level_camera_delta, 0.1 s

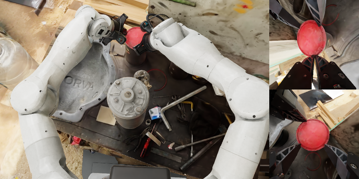R 42 852 489, -31 87 39, 78 0 62, 72. L -45 847 547, 40 85 35, -64 53 -56, 0. Camera 1060, 0 95 32, 100 0 0

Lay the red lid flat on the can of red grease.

R494501510500500500498 L501502508500501500500
